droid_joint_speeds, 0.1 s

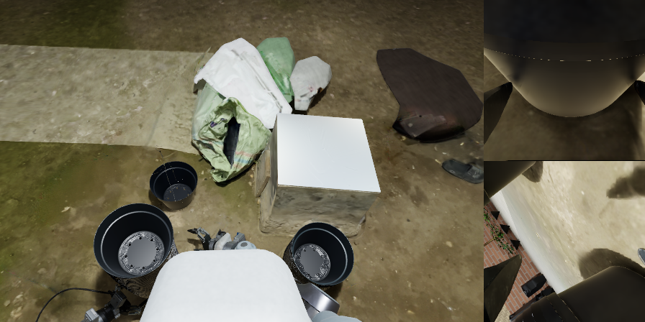R joints -41 84 -24 46 125 -24 1, 476 161 89, 38 79 -47, -55 -22 -81, 101. L joints 79 -69 -54 -50 -2 -35 64, 288 344 62, 68 -59 -45, -65 -76 0, 101. Camera 0 1 1349, 58 -5 -81, -3 -100 4

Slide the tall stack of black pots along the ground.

[0.00, 0.00, 0.00, 0.00, 0.00, 0.00, 0.00, 0.00, -0.04, -0.02, 0.05, -0.04, 0.07, 0.04, -0.03, 0.00]
